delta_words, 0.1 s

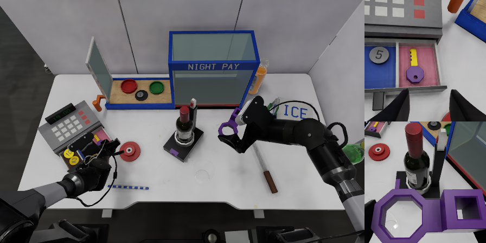R 131 577 291, -63 65 43, 57 1 82, 88. L -296 761 304, -27 70 66, 81 -20 55, 38. Camera 855, -1 88 47, 100 1 0

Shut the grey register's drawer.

R right 0 close 7 L left 44 down 30 near 31 tipnear 1 ccw 7 tipleft 12 open 1
